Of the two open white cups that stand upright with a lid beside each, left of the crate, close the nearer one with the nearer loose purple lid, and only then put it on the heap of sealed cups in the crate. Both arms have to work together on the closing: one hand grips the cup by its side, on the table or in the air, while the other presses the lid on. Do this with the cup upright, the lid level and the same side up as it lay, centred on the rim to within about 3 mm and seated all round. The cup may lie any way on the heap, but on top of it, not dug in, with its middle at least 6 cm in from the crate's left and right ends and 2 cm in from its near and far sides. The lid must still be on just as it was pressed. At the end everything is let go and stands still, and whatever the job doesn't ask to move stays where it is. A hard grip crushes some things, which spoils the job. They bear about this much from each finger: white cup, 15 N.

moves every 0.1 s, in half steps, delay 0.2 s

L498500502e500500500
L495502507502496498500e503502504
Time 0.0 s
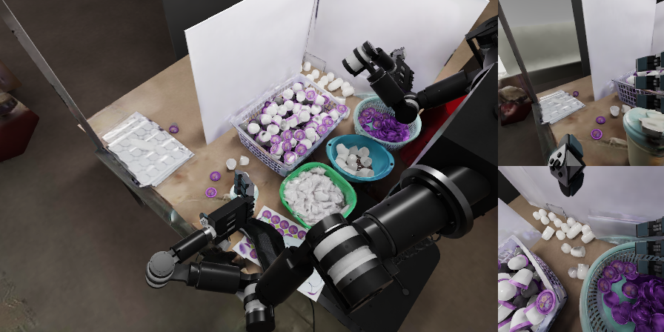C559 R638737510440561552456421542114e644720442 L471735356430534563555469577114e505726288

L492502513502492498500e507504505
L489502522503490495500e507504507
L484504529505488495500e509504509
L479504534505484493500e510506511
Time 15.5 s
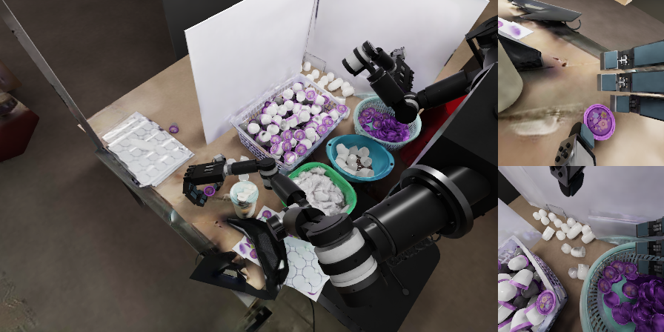C559 R638737510440561552456421542114e644720442 L458788394521591463419495441033e540719340

L502476502
L513482504502506500500
L521486507500510500500
L525490506500512498500
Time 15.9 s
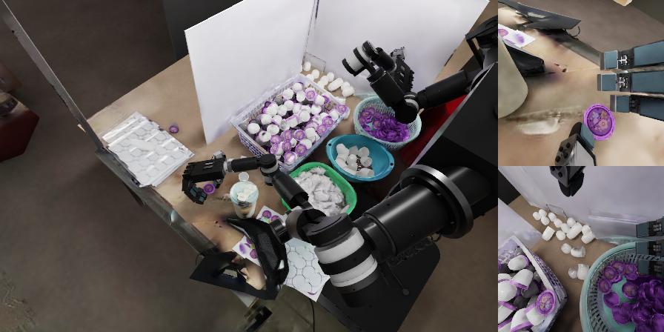C559 R638737510440561552456421542114e644720442 L460783395520591463418495443033e544721337

L523488506502512498500
L525496506502512500500
L528500508500514500500
L528502508498514500500
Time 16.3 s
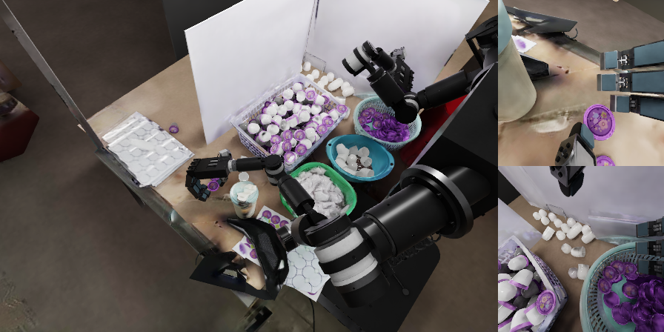C559 R638737510440561552456421542114e644720442 L464781396517591462414496450033e548724333

L528504508500514500500
L526502508500514500500
L528502508500514500500
L528502508500514500500
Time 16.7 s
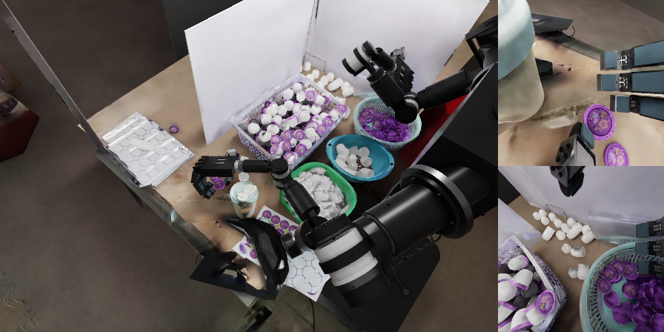C559 R638737510440561552456421542114e644720442 L470781398513591460409495459033e551727328

L527504506500514500500
L528504508500514500500
L528502508500514498500
L525502506500514500500
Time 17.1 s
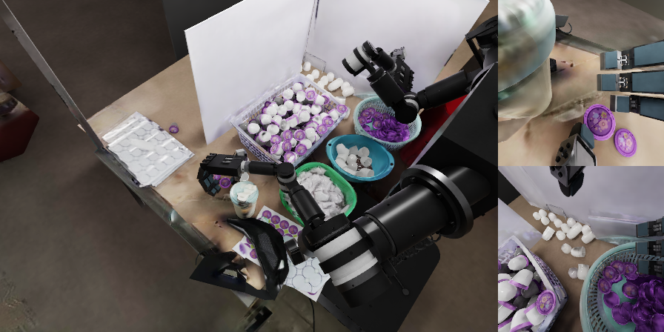C559 R638737510440561552456421542114e644720442 L476782400509591459405495469033e554729323

L525502506500514500500
L525502506500512500500
L521502507500510500500
L519502505500510500500
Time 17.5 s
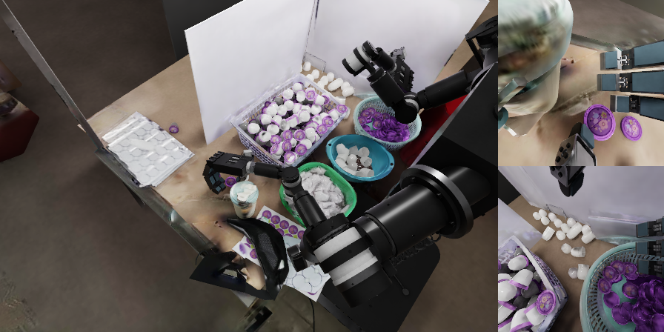C559 R638737510440561552456421542114e644720442 L481782401505591458402495478033e556730318

L517500505500510500500
L512502502500508500500
L512502502500506500500
L512502502500506500500
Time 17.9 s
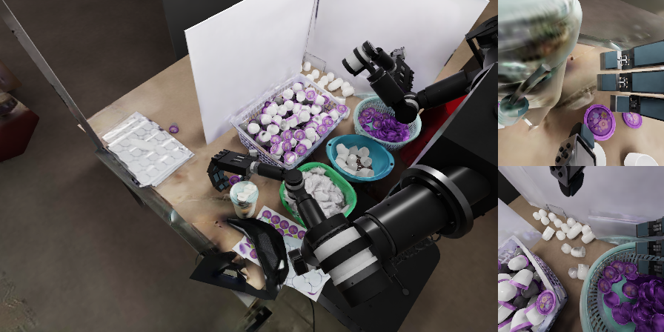C559 R638737510440561552456421542114e644720442 L485782402502591458401495485033e557731315

L511500504500506498500
L511500504500506498500
L511500504
L508502501500504500500
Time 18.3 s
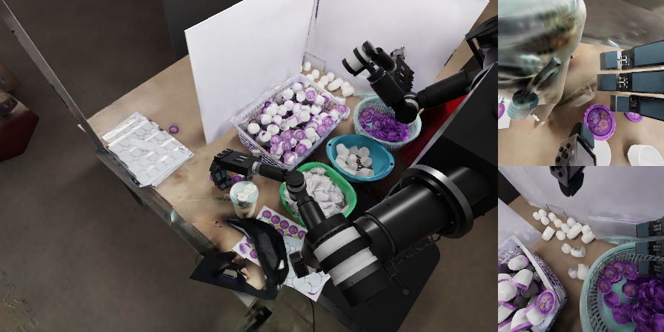C559 R638737510440561552456421542114e644720442 L487782403501591458401496489033e557732313

L508502501
L509502503500504500500
L506500501
L506500501500504500500
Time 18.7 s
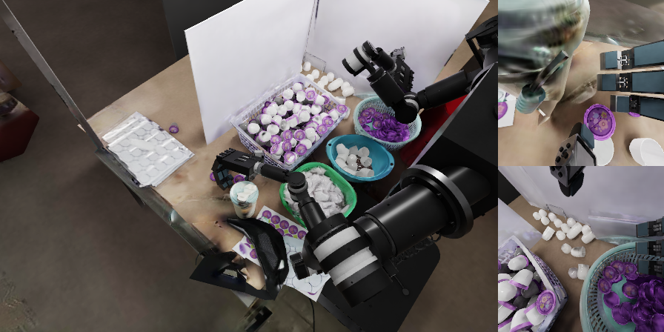C559 R638737510440561552456421542114e644720442 L489782403500591458400496492033e557732312

L504500501
L504500501500504500500
L504500501
L504502501
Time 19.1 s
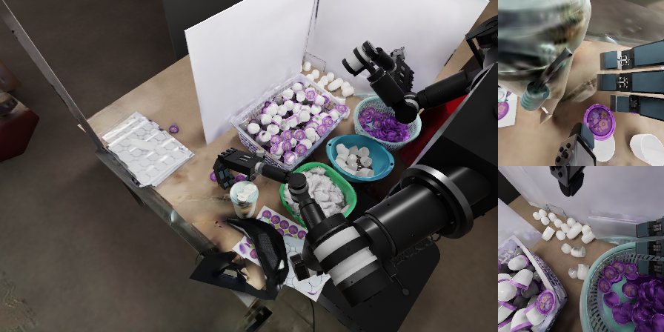C559 R638737510440561552456421542114e644720442 L490782404499591458400496494033e558732311

L504502501500502500500
L504500501
L506500501500504500500
L506500501
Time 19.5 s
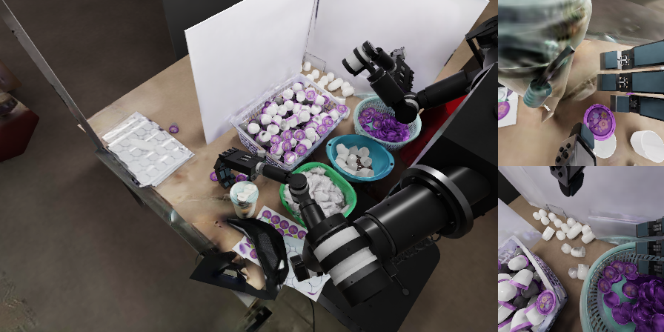C559 R638737510440561552456421542114e644720442 L491782404498591458400496496033e558732311

L504502501
L504502501500502500500
hold
hold
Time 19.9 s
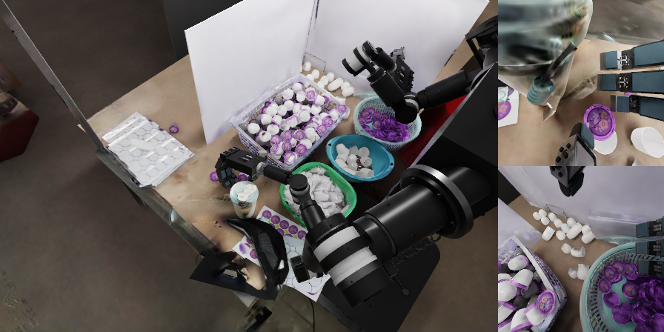C559 R638737510440561552456421542114e644720442 L492782404497591458400496497033e558732310

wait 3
L501500506
L502500510
L502502512
L502502510
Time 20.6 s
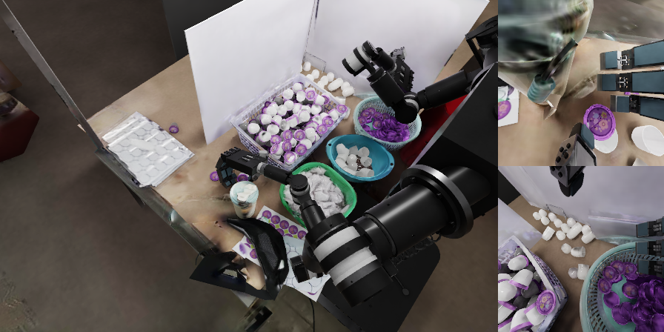C559 R638737510440561552456421542114e644720442 L492782405497591458400496498033e557732310

L502500510
L501500508
L501502508
L501502506
